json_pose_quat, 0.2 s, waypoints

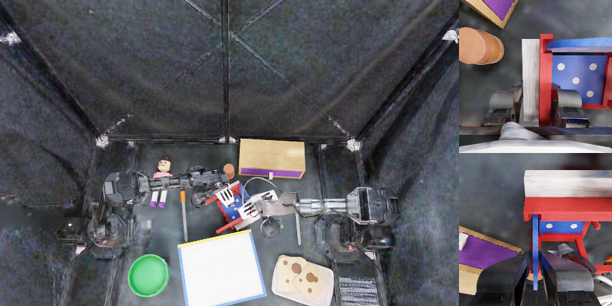R 114 -95 124, 37 20 -91, -50 87 -1, 5. L 165 -1 55, 9 -13 -99, -86 -51 -1, 28. Camera -231 -23 1260, 43 1 -90, 2 -100 0
{"right": {"position": [0.114, -0.095, 0.124], "rotation": [0.208, -0.254, 0.943, 0.050], "gripper": 0.005}, "left": {"position": [0.165, -0.001, 0.055], "rotation": [0.034, 0.865, -0.496, 0.073], "gripper": 0.028}}

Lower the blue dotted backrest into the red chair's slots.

{"right": {"position": [0.112, -0.095, 0.116], "rotation": [0.200, -0.256, 0.944, 0.054], "gripper": 0.000}, "left": {"position": [0.165, -0.002, 0.055], "rotation": [0.033, 0.864, -0.497, 0.071], "gripper": 0.000}}
